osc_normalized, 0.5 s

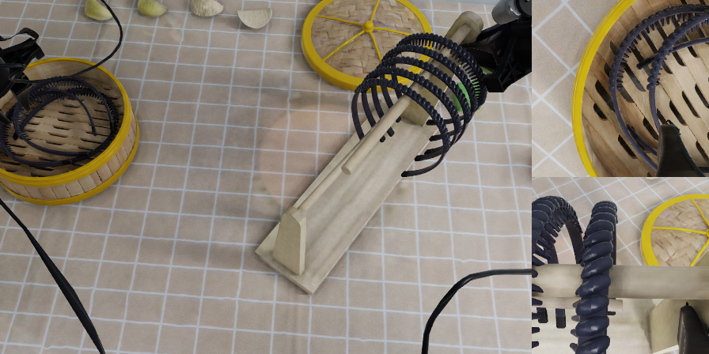R 544 -187 194, 42 67 -62, 86 -52 2, 11. L 439 389 119, 16 3 -99, 76 -64 11, 24. Camera 6 0 753, 50 6 -86, 12 -99 0

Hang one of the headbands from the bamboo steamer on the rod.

[0.000, 0.000, 0.000, 0.000, 0.000, 0.000, 0.87, 0.003, 0.008, -0.004, -0.001, 0.005, 0.007, 0.51]
